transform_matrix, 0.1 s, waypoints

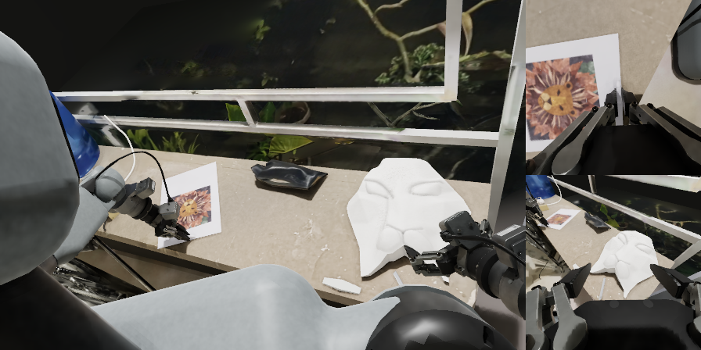R 302 -322 190, 79 24 -57, 29 -96 -1, 100. L 586 273 13, 0 -26 -97, -100 0 0, 8. Camera -75 -183 848, 69 17 -70, -9 -94 -32
right matrix: 0.546 0.286 0.788 0.302 0.158 -0.958 0.238 -0.322 0.823 -0.005 -0.568 0.190; gripper: 0.100
left matrix: -0.003 -1.000 0.002 0.586 -0.966 0.002 -0.260 0.273 0.260 -0.003 -0.966 0.013; gripper: 0.008

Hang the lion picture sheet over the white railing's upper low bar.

left matrix: -0.008 -1.000 -0.005 0.586 -0.965 0.009 -0.261 0.273 0.261 0.002 -0.965 0.013; gripper: 0.000
